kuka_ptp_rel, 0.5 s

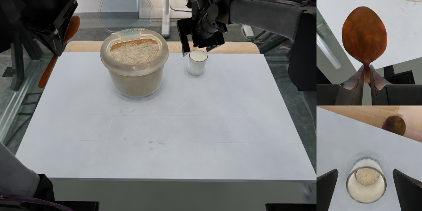R joints 26 136 118 -35 5 7, 525 -63 77, 58 18 -79, 31 -95 0, 86. L joints -5 93 103 -82 2 18, 306 291 248, 30 -5 -95, -38 -92 -7, 9. Camera -102 63 563, 62 0 -79, 1 -100 1

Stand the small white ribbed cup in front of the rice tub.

R: PTP_REL {A1 0.05, A2 0.44, A3 -0.42, A4 0.61, A5 0.15, A6 -0.01}
R: GRIP(86.9)
L: GRIP(0.0)
